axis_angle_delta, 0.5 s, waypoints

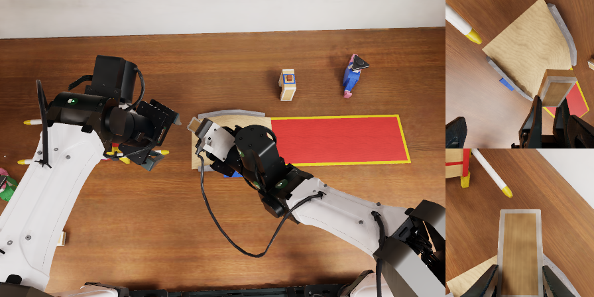R 353 47 142, 67 58 -46, 74 -56 36, 31. L 326 133 193, 21 -40 -89, 77 -49 41, 74. Camera 66 30 793, 36 -1 -93, -3 -100 0

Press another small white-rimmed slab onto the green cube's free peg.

right position: -2.5 1.8 1.1; rotation: -0.13 -0.65 0.75 5.9; gripper: 0.0
left position: 0.4 -0.4 0.5; rotation: -0.98 -0.21 0.01 1.2; gripper: 7.5
